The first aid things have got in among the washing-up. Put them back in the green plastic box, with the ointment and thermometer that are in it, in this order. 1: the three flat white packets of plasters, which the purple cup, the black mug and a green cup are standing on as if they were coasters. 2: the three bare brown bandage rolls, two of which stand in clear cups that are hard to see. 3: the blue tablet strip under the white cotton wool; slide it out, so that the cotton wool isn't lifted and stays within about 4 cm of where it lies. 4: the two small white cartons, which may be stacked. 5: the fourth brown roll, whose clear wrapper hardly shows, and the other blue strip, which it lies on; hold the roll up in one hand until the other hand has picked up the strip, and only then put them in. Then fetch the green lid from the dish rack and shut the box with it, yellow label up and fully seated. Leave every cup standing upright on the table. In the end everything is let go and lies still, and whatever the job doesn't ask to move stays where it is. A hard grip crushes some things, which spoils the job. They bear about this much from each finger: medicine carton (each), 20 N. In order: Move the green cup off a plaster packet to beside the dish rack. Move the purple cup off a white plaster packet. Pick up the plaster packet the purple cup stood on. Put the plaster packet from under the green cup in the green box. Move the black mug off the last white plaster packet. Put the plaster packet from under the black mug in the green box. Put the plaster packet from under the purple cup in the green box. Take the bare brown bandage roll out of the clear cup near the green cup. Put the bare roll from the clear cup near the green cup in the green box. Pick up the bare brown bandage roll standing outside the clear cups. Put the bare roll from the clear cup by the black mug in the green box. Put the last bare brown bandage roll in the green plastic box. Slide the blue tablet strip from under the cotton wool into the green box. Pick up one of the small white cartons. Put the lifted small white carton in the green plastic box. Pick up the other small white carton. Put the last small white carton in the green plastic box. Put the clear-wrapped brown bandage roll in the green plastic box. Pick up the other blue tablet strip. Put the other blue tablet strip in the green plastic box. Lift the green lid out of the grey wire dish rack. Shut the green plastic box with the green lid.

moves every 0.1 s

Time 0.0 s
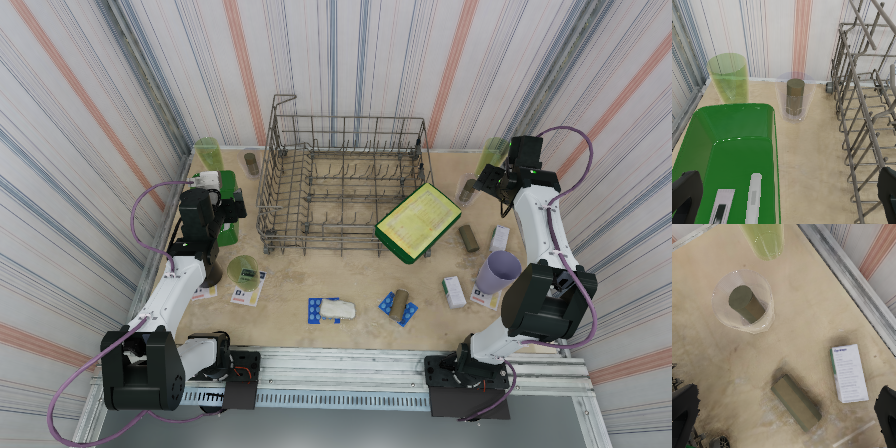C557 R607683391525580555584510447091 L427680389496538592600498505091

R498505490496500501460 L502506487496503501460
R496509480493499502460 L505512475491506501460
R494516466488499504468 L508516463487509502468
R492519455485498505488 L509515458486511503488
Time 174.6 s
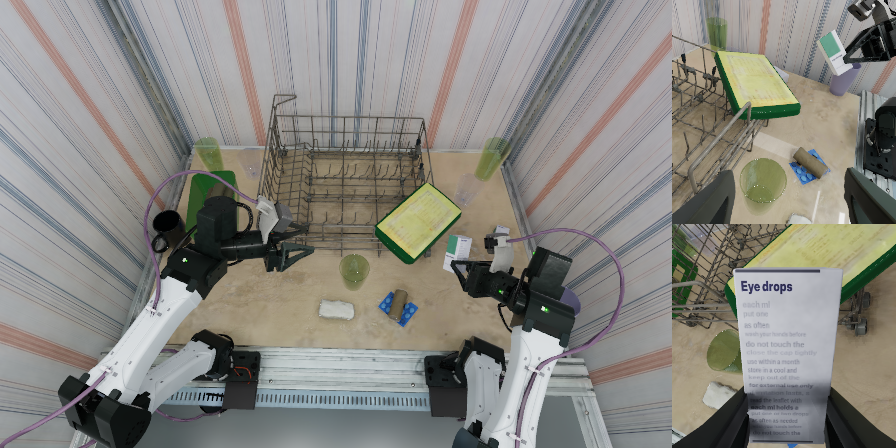C557 R567677336454553571586545522036 L488660342593529524530481407057

R476464505522497517500 L541468496519514485500
R478470503519496514500 L534472494517512487500
R477468504520497514500 L535478495518512487500
R477466505521498515500 L536482495520513485500
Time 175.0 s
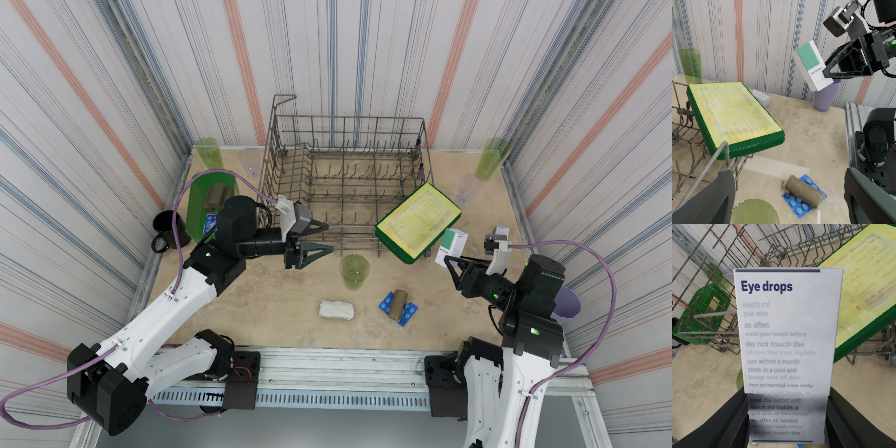C557 R561673336447536577579553530036 L500659342597519515517488402057

R480470504519498513500 L533486495518512486500
R482467506521502514500 L521484495514508489500
R482465508524504516500 L508474494513505490500
R477467506525498513500 L503471492512504491500
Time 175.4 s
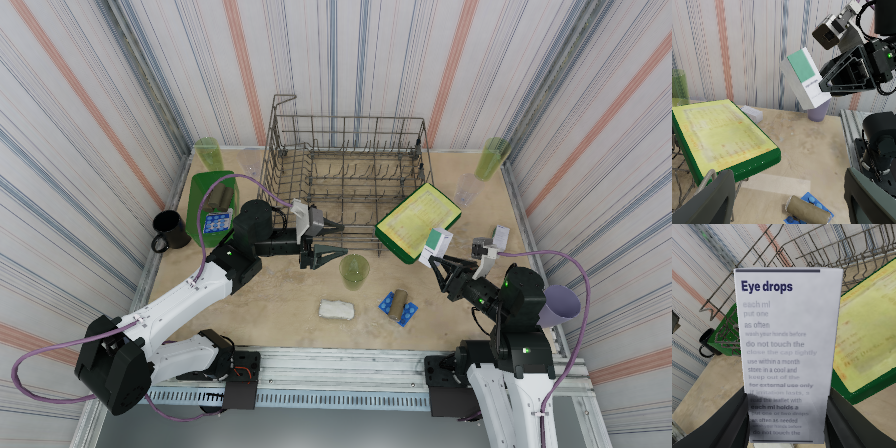C557 R551671336438520576570557543036 L506661342599512510511493401057

R482465508526495511500 L502477491509504493500
R488463510526493508500 L502481491507504495500
R482466505527487505500 L501483490506504495500
R475471500526481502500 L501484490506504496500
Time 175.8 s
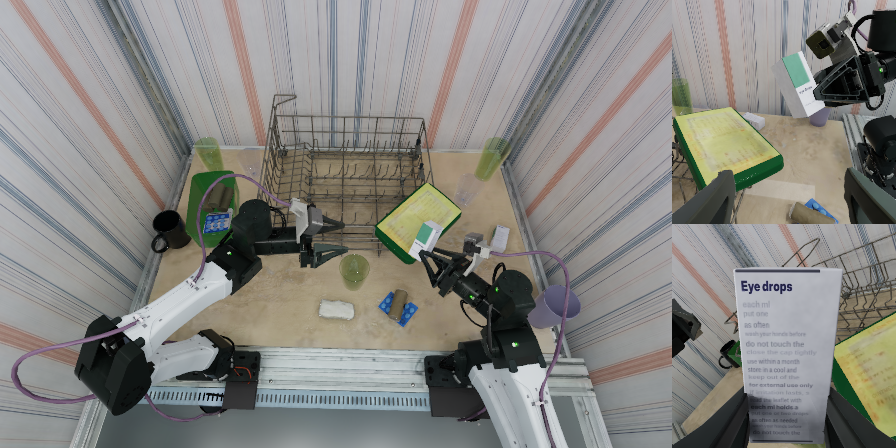C557 R547669340432506573564554555036 L506659343599510510511495401057

R471474495527477501500 L501484490506504496500
R468476491528475500500 L501485490505504496500
R467477488530474499500 L501485490505504496500
R465478485531473499500 L501485490505504496500
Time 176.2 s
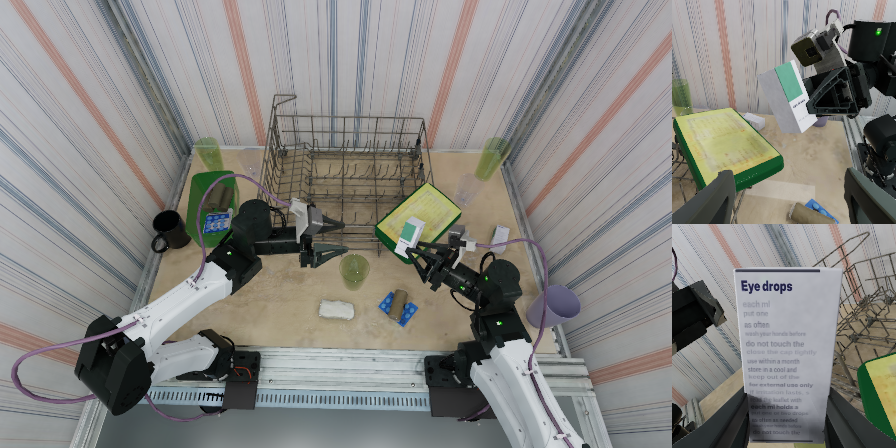C557 R539670342419499558551547572036 L506659343599510510511495401057

R465480484532473499500 L501485490505504496500
R465482483533473500500 L501485490505504496500
R465484483533473500500 L501486491505503496500
R468485482533475501500 L501488492504503497500
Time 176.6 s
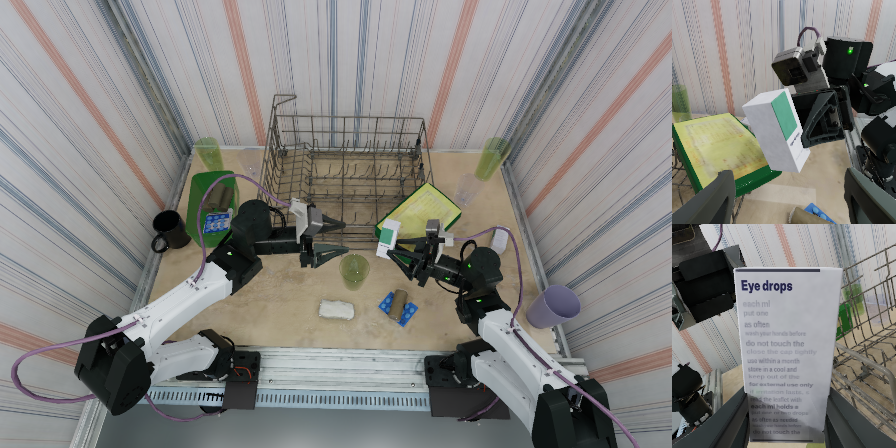C557 R528674343407495536532536588036 L507658342599508509509497400057

R472485481532477502500 L500490494503502498500
R477482481530481503500 L499492495503501498500
R481479482529484504500 L499492495502501498500
R484478484526486504500 L499493495502501499500
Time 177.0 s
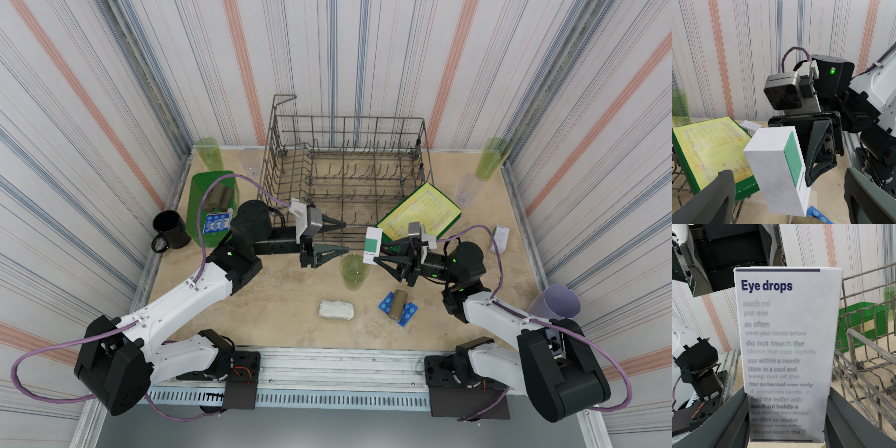C557 R521678342402493519516524596036 L507657341599507508509498400057

R487478488523488504500 L499494496
R488479490520490504500 L499494496
R489481491518491503500 L499494496
R489484491517491503500 L499494496
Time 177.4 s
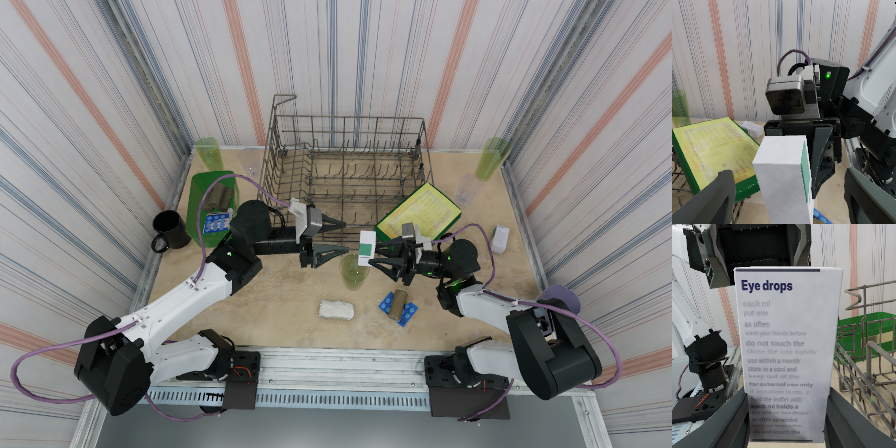C557 R518677341401491510508516598036 L507657341599507508509498400057

R489485492516492503500 L499494496
R491486493514493503500 L499494496
R494484493513494503500 L500495496
R496483494512496503500 L500496497
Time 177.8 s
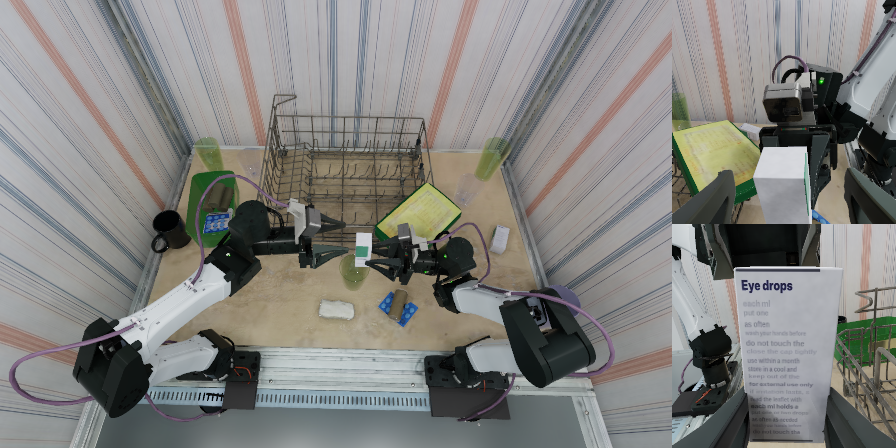C557 R517678340401491505504512599036 L506656340599506508508499400057

R496484494511496503500 L500498499
R496485495510497503500
R496485495510497503500
R496485495510497503500
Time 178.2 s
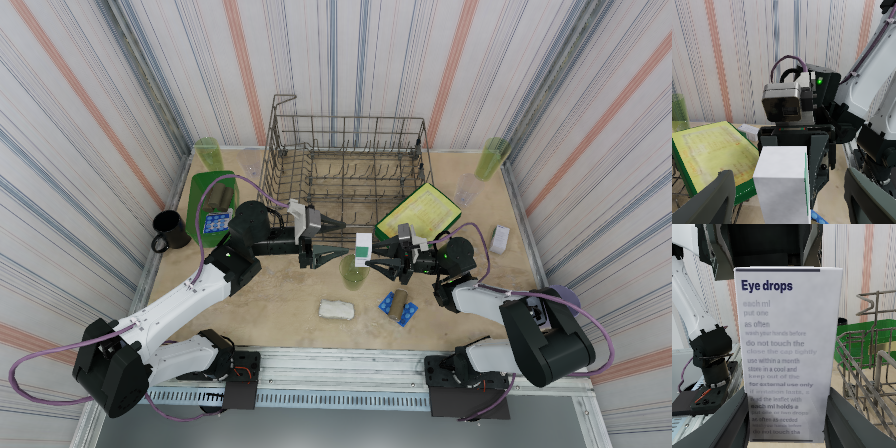C557 R517677340401490505504510599036 L506656340600506507507499400057

R497485495509497503500
R497486495509497503500
R496486495509497502500
R496486495508497502500
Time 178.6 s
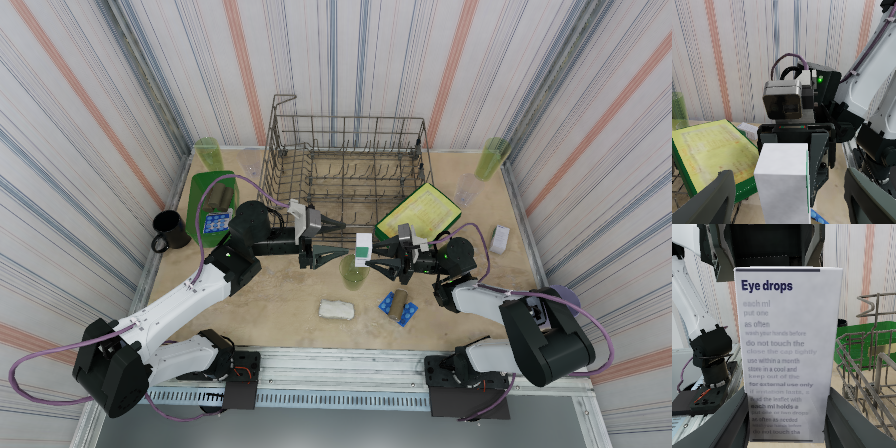C557 R517677340401490504503509600036 L506656340599507507507498400057

R496487496508497502500 L500498500
R496487495508497502500
R497487495507497502500
R497487495507497502500
R497487495507497502500
R497487496507498502500
R497487496507498502500
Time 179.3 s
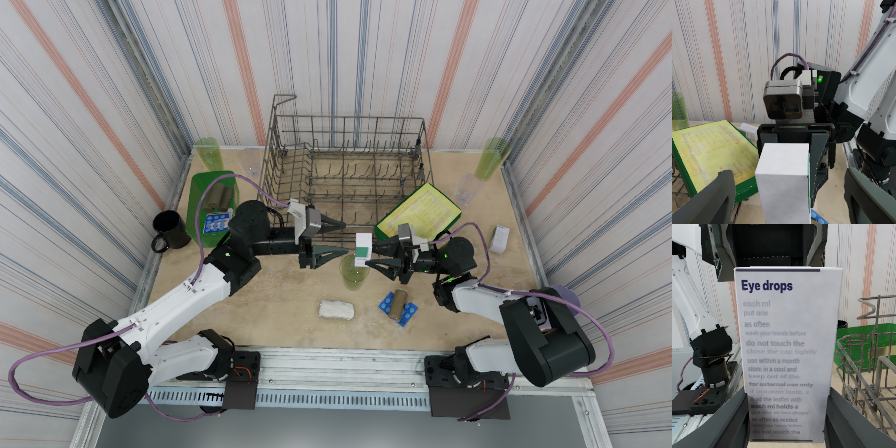C557 R517677340401490504503508600036 L506656340599507507507499400057

R497488496507498502500
R497489496506498502500
R497489496506498502500
R498490496506498502500
R498490496506498502500
R498490497506498502500
R498490497506498502500
R498490497506499502500
R498490497506499502500 L503505503
R498490497506499502500 L505510504
R498490497506499502500 L510515505500502499500
R498490497505499502500 L514520506500503500500
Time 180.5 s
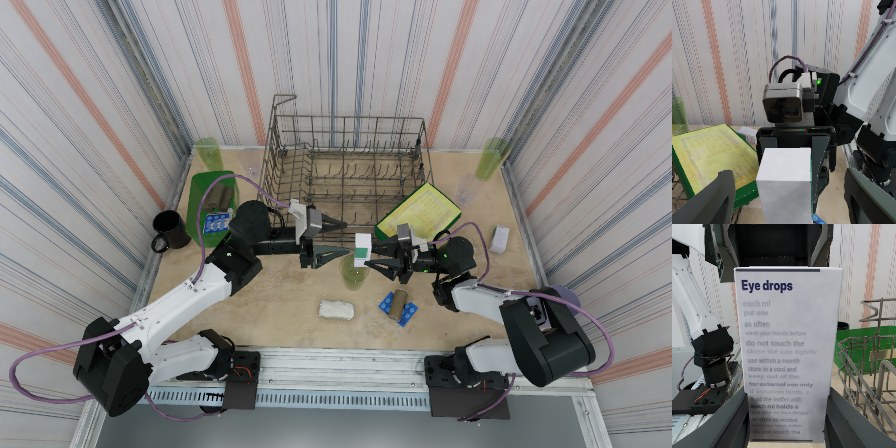C557 R516676339401490502502507600036 L508656340600506506506500400057

R499490498505499502500 L517524506499503500500
R500492498504499502500 L517524503499504501500
R500493498504499501500 L515521502500503500500
R500494498503499501500 L510518503
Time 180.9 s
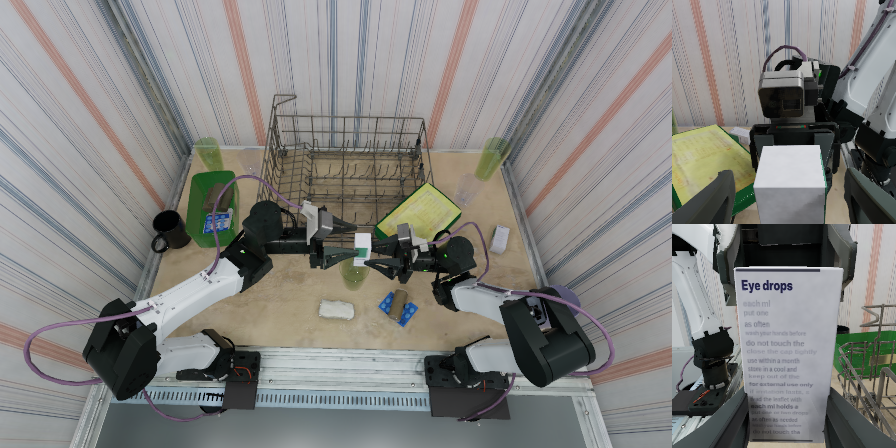C557 R516675339401489502501505600036 L512659340600506502502500400057

R500495499 L508517503499501500500
R500496499 L507517503499501501500
R500496499 L509520503
R500496499 L510521503498502502500
